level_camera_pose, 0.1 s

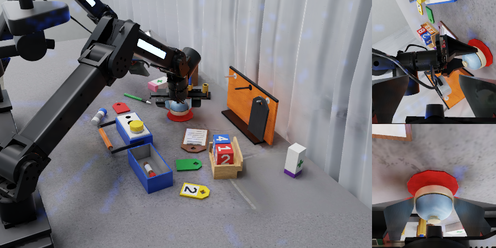R -19 582 1036, 2 85 53, -100 0 3, 61. L -132 461 1079, 67 31 -68, 15 83 53, 72. Camera 611, 0 53 85, 100 0 0
R495646509502585553400500503061 L467615520567531432515583553072

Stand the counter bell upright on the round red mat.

R495646509503584554400501503050 L467615520567531432516583553072
